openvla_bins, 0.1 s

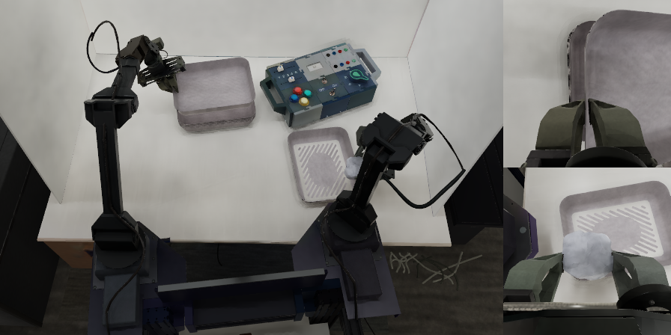R 299 1 1262, -55 41 73, 4 -86 52, 55. L -244 -248 1432, 32 44 84, 93 -29 -20, 2. Camera 1233, 0 -50 -86

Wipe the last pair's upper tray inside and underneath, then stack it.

125 128 131 129 127 129 109 127 131 134 128 126 130 0
